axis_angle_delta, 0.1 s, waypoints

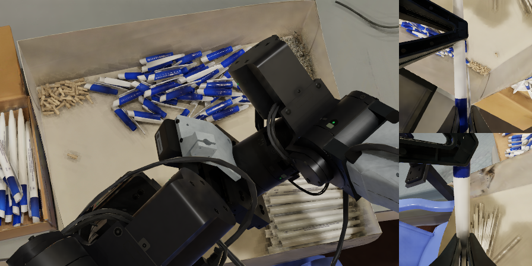R 250 -28 150, -21 85 -48, 92 1 -39, 8. L 264 16 206, 55 -6 -83, -43 83 -35, 11. Camera 122 -28 856, 29 -6 -96, -20 -98 0

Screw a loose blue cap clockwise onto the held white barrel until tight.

right position: 0.0 -0.1 0.1; rotation: -0.59 0.59 0.55 0.4; gripper: 0.0
left position: 0.0 0.0 0.0; rotation: -0.19 -0.08 0.98 0.7; gripper: 4.2
